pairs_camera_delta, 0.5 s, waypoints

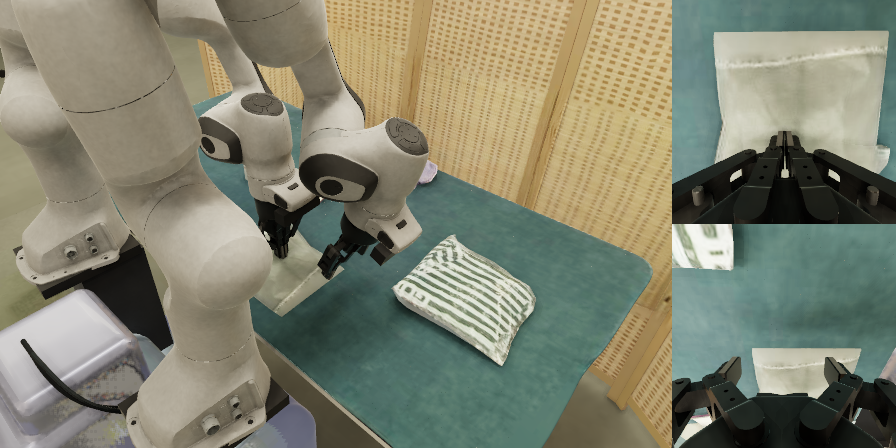R 15 71 936, -25 59 77, -68 46 -57, 85. L -114 53 1033, 3 77 64, -68 48 -56, 1. Camera 721, 0 -78 -62

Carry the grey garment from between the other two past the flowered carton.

R: position x=+0 y=+0 z=+0 grip=+1 | L: position x=+26 y=+5 z=+11 rotation rx=-1.1 ry=-0.7 rz=+1.4 grip=-1
